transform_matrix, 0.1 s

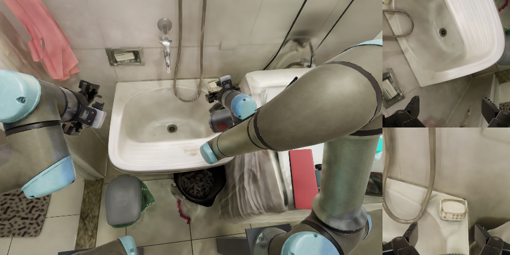R 651 -222 44, 76 3 -64, 18 -97 17, 79. L 440 237 247, 50 -1 -87, -78 43 -45, 87. Camera 80 6 757, 48 -10 -87, -11 -99 6
right matrix: 0.618 0.183 0.765 0.651 0.250 -0.968 0.030 -0.222 0.746 0.173 -0.644 0.044; gripper: 0.079
left matrix: -0.379 -0.779 0.499 0.440 -0.900 0.435 -0.005 0.237 -0.213 -0.452 -0.866 0.247; gripper: 0.087

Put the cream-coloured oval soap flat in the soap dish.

done
